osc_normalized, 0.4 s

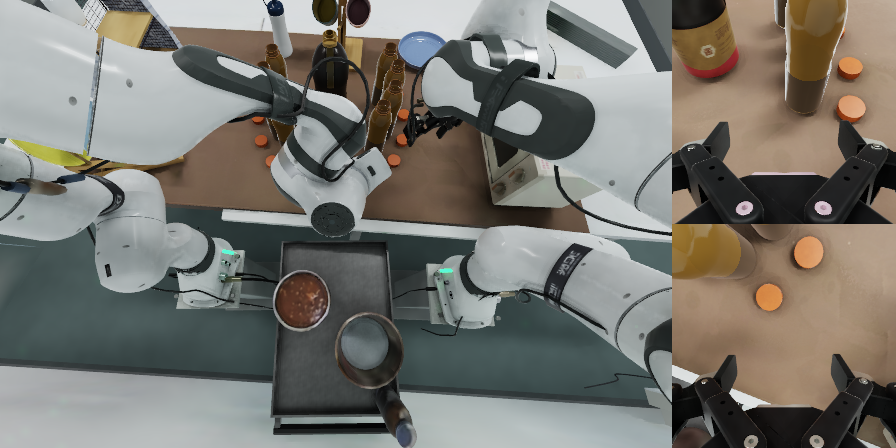R 320 -215 152, 2 8 -100, 40 -92 -6, 88. L 269 -44 132, 77 -14 -62, -18 -98 0, 88. Camera -119 -9 702, 32 2 -95, 7 -100 0

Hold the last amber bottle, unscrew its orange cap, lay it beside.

[0.001, 0.001, 0.001, -0.002, 0.003, -0.009, -1.00, -0.001, 0.002, -0.001, 0.000, 0.000, 0.000, -1.00]
